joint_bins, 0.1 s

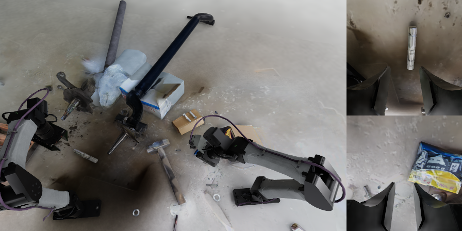R joints 48 71 42 -31 -9 -15, 167 -190 81, 21 46 -86, 91 -42 0, 30. L joints 12 86 75 -70 -12 -49, 259 466 156, 10 23 -97, 89 -46 -2, 46. Camera -125 -30 945, 53 -2 -85, -7 -100 -1

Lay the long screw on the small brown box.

142 117 117 127 129 130 89 128 128 128 128 128 128 135
